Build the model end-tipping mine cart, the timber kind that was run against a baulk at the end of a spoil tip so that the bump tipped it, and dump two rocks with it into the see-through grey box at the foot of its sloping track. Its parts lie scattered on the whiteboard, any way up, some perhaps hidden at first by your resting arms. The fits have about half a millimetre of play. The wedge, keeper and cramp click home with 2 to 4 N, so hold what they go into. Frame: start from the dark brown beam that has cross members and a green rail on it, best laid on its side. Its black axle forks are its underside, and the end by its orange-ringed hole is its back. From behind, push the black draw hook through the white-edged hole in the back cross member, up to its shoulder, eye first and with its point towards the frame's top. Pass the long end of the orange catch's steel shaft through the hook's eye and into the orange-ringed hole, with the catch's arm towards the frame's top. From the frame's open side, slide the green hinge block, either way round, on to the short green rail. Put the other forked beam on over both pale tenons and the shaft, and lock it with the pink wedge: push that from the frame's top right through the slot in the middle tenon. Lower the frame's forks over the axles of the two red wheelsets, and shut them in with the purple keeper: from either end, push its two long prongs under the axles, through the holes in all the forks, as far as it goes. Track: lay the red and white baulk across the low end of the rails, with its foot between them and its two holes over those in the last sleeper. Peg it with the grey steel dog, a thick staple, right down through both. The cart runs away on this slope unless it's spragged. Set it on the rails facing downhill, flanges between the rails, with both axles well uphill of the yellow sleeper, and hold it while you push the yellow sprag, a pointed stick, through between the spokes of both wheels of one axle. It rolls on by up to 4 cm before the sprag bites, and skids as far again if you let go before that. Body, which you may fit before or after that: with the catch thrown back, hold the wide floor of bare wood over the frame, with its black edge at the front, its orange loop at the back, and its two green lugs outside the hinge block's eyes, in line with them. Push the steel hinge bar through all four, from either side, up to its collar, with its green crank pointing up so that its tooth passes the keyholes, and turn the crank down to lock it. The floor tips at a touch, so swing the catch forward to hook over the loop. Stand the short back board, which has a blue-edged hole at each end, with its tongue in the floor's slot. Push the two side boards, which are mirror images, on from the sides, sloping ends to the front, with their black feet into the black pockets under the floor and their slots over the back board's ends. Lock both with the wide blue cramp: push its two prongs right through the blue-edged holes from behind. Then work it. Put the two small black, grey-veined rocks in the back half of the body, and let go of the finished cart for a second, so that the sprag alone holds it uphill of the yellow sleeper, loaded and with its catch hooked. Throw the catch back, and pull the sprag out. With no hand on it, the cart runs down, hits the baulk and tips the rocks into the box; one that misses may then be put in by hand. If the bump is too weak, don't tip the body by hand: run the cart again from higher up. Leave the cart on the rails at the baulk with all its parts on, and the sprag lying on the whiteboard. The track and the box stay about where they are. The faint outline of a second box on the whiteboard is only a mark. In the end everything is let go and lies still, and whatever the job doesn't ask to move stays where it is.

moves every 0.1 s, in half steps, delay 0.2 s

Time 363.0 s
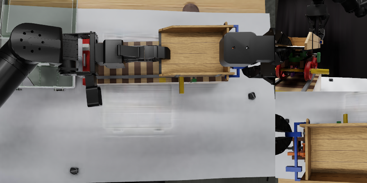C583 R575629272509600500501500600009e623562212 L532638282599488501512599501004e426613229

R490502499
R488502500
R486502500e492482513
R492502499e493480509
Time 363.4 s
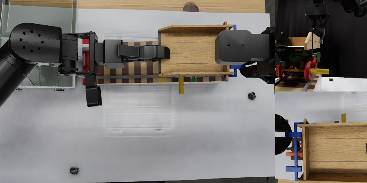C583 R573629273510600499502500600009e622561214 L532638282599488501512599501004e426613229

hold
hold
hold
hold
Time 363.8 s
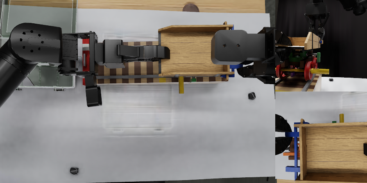C583 R573629273510600499502500600009e622559215 L532638282599488501512599501004e426613229

R498500500498498500514
R498500500498498500508
R498500498500500500506
hold
hold
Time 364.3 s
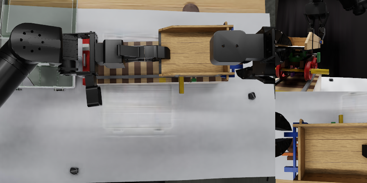C583 R572629272510600499501501600016e621559216 L532638282599488501512599501004e426613229

hold
hold
R502488502 L498500500
R500474502 L496502501
R498466502 L496502501500500500517
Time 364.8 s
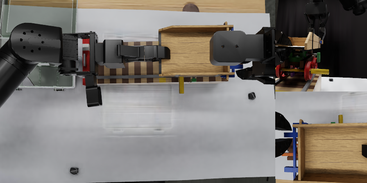C583 R572628272510600499501501600016e621559216 L532638282599488501512599501004e426613229

R496466503 L496502501500500500517
R493464505508506503500e499474496 L480500501500500500514
R491462507515510506500e503474492 L464500501500500500506
R501482504521514509500 L458500502
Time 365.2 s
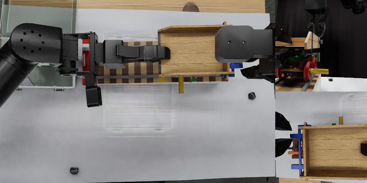C583 R571622273509600501503499600016e622557214 L531638281599488500512599501018e425613228

R510502499526518513500 L460498501
R526528484523516517506 L451490495496498503500
R539544478521512519506 L442484488493498505500
R530532484512508513500 L458488490
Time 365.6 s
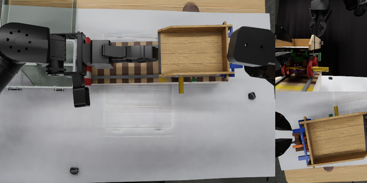C583 R573622273501598518515482597017e626557206 L523637281599489501511599500020e419612227

R528532484503500510507 L467498480491496507500
R536542483502494512506 L463502469484494512500
R553554477498498512505 L455506464482494515500
R551556475491496511508 L464506460482494513500
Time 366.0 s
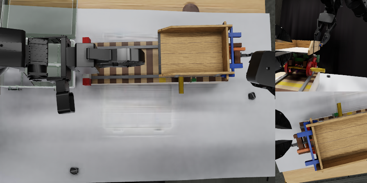C583 R580629270492597524517478596024e631560191 L514637277600496504505600492020e408611221

R551558475487492510507 L466510460481494511500
R553556477487490508505 L468514458481494511500
R553558477485490508506 L470514460480494513500
R551558475485490508505 L472514457479494511500
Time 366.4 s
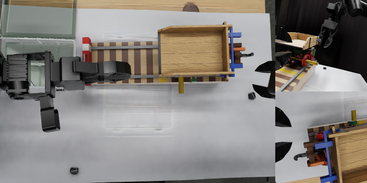C583 R589640266483597517512484598031e632561180 L507638269599505509497598479020e397610211

R551558477485490506500 L472514457479494511500
R551560477484492504500 L472516455477494511500
R547562477486492504500 L472514455477494511500
R541558478486492504500 L474514457479494511500
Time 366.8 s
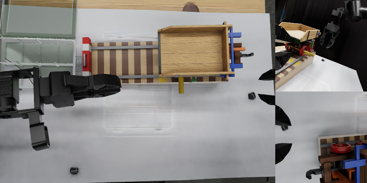C583 R599652261476597505503495600036e632562179 L501641261598516512489592461020e387605201

R532558481492496501500 L471516451475492511507
R524560487 L464520442470490514507
R513538488 L461522437468490515508
R507514493 L463520436468490515505
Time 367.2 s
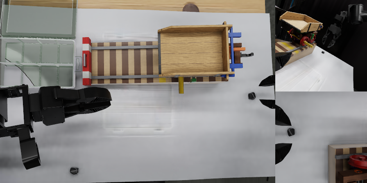C583 R604662259475597501500499600036e632563182 L495644253595526514485583446024e380599194

L463522436468490515505
L463520436468490515500
L461522439468490515505
L461520439467490513500
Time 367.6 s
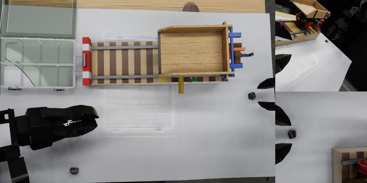C583 R605664258475597500500500600036e632564182 L487648241591539514483566427030e373587187

L461522439466490515505
L461522439466490515500
L464520440468490515500
L462524441468490517500
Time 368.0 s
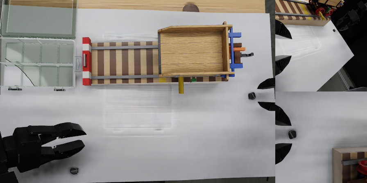C583 R605664258475597500500500600036e632564182 L479652229586551510484545412035e369575183

L464524440468490517500
L464522444470492514500
L479514465481496509500
L482514472485496510500
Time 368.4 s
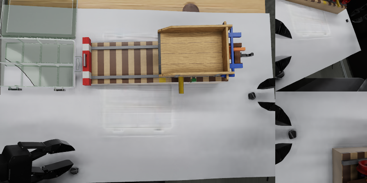C583 R605664258475597500500500600036e632564182 L471657217578562503487521403036e367565180

L481516468483494510500
L481516466483494510500
L487512476487496506500
L496512482491498505500
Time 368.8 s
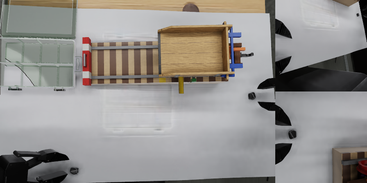C583 R605664258475597500500500600036e632564182 L468660212574567499489511401036e367563180

L498516486493498505500
L502512486492498503500
L500512488492498503500
L503512490494498503500
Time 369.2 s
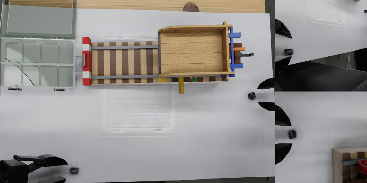C583 R605664258475597500500500600036e632564182 L467663209572569496490505401036e367563180

L503512490494498503500
L503510490494498503500
L501506494
L499502496
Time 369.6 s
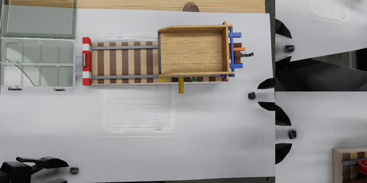C583 R605664258475597500500500600036e632564182 L468665207571570495492501400036e367564180

hold
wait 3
R496514499 L508510499
R494526499 L516518498
R495530497 L520520497
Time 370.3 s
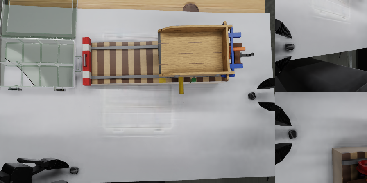C583 R605665258475597501500499600036e632564183 L468666206571571494492500400036e367566180

R499518496 L510512501
R497514496498500502500 L508510501
R496516499 L508512503
R497518496 L510512501
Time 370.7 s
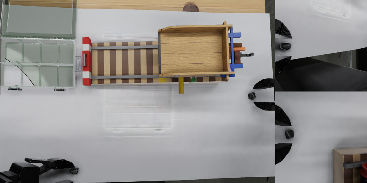C583 R604668258475597500500500600036e632565185 L471668206571570494492500400036e368571180

R497516496 L508512501
R495516497 L510512501
R495514497 L506510501
R497510496 L504508501
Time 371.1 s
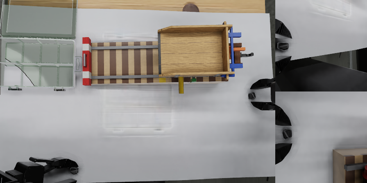C583 R603671258474597500500500600036e632565186 L473671206571570494492500400036e368574180

R500506498500500500463 L502506502500500502463
R500504498500500500463 L500502502500500500463
R500504498498502500472 L500498500500500500473
R500502498498502500478 L500500502500500500484
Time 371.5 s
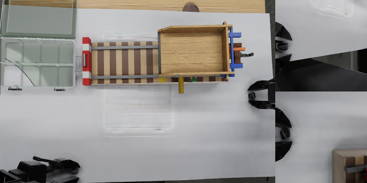C583 R603672258474597500500500600022e632566187 L474671206571570494492500400017e369575180

R500502498500500500478 L500500502500500500484
R500502498500500500478 L500500502502500500484
R499502496
R499502496
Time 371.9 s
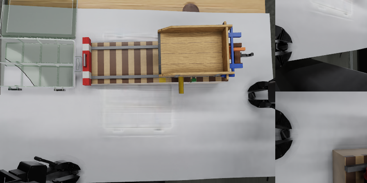C583 R603672258474597500500500600022e632566187 L474671206571571494491500400017e369575180

R499504496
R499504496
R499502496
R501502496
R499502496
R499504496
R499504496
R499502496
R501502496
R499502496
R499504496
R500490498 L500486500
R500474498 L500472500
R497448505502500498490 L513456518504500497490
R491430511 L523448535507500495490
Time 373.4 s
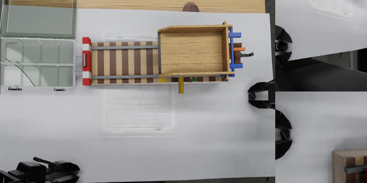C583 R603669257475597499500502600022e632565185 L474668206571571494492500400017e368574181

R482424519507500493490 L531450548509500493490
R477426523509500489490 L534458554511498492490
R471428522509498491490 L536462556511498492490
R480454515505498495490 L523474535507500495490
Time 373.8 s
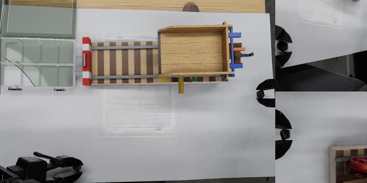C583 R601657259480598501501499600022e632563182 L479661214573568498493505400017e368573182

R478456515505498493490 L523474537508500497490
R472446520507500489490 L531470546507498495490
R461432528509498491490 L540460557509500493490
R472454518505498495490 L525474537507500495490
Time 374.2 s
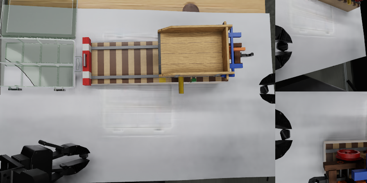C583 R597647263486599504501496600022e632562182 L484656222575566503495511401017e369577184

R470458518505498495490 L524476539507498495490
R465452521503500492490 L531472548505498495490
R453440529505498491490 L536464560507500495490
R468458519505498495490 L524474541505500495490
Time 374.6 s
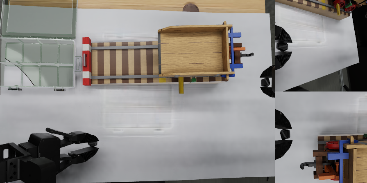C583 R591638266491599506500494600022e632561186 L490650230577563506496514401017e371583187

R466462519 L524476539503498495490
R457458522500500498490 L529472547
R445448528 L536464558505498495490
R464464519 L524474541505500495490
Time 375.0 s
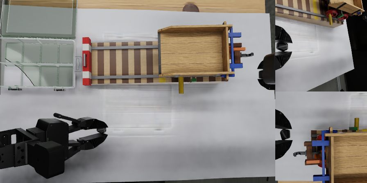C583 R584629270494600507500493600022e631561193 L495646239579561508497516401017e374589191

R462470519e487508540 L523476537
R451468523498500502490e481510555 L529470547500498498490
R437466527497498505490 L536460558e538544539
R462476519 L523472537e528530524
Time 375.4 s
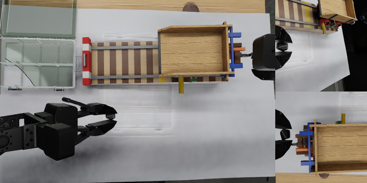C583 R575622274494600507499493600022e628561203 L501640247580559509498518402017e379595197

R458484520497500505490 L526470539499498496490
R445490524493502507490 L531466546496498499490
R433490527491500509490 L536458558496498499490
R462492517497500506490 L521470537
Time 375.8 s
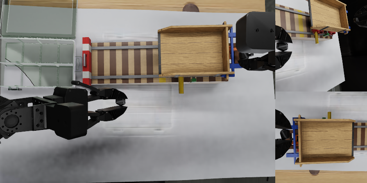C583 R564619278490600503499497600022e623562212 L507635255581559509500516401017e385601205

R479510511 L521470535496500499490
R481528509498502502490 L530464540490500501490
R476536505 L535454552490498501490
R490522503e493498509 L520470532
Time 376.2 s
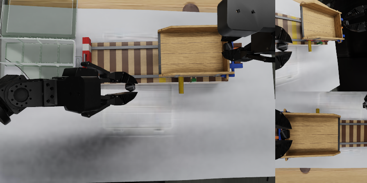C583 R557621281487599501499499600022e619563219 L512629263580559507500511401017e393603214

R498520498e500496500 L515474524492500501490
R502518502 L515474520488500504490
R502522500 L518466526490498501490
R502520498 L513474518492500501490
